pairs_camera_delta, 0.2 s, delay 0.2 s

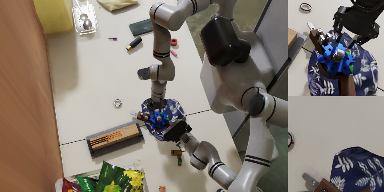R 55 61 1445, 0 45 89, 96 -26 13, 26. L 148 144 1390, -13 -18 98, 76 -65 -2, 37. Camera 1385, 0 -45 -89

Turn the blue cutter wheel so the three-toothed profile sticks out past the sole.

R: position x=+0 y=+4 z=+8 rotation rx=+0.0 ry=+0.1 rz=+0.0 | L: position x=+0 y=+0 z=+0 grip=+1
